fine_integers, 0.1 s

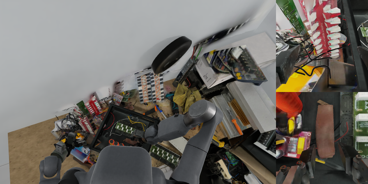R 300 -13 45, 4 34 -94, 99 -14 -1, 39. L 301 333 188, 78 -21 -59, -27 -96 -2, 88. Camera 0 -32 1351, 48 2 -88, 8 -100 2
30024,-1334,4528,-21795,-18853,-3821,3866,30120,33308,18798,26851,-3905,13667,8820

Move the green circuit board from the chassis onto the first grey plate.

32278,-945,7091,-21779,-18198,-4580,6616,30120,33308,18798,26851,-3905,13667,8820
